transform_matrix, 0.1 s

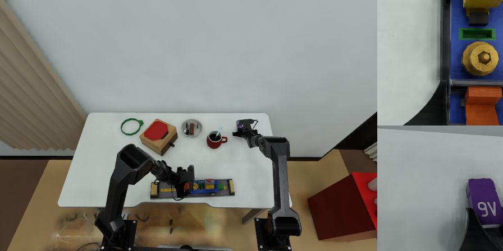R 583 -294 13, 77 9 -63, 12 -99 0, 26. L 214 34 65, 4 -47 -88, -100 -5 -2, 75. Camera -110 18 1065, 57 1 -82, 0 -100 -1
right matrix: 0.629 0.121 0.768 0.583 0.078 -0.993 0.093 -0.294 0.774 0.002 -0.634 0.013; gripper: 0.026
left matrix: 0.034 -0.999 0.040 0.214 -0.883 -0.049 -0.467 0.034 0.469 -0.019 -0.883 0.065; gripper: 0.075

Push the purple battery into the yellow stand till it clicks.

right matrix: 0.635 0.126 0.762 0.580 0.081 -0.992 0.096 -0.294 0.768 0.001 -0.640 0.030; gripper: 0.001
left matrix: 0.026 -1.000 0.011 0.216 -0.861 -0.028 -0.507 0.026 0.507 0.003 -0.862 0.066; gripper: 0.076
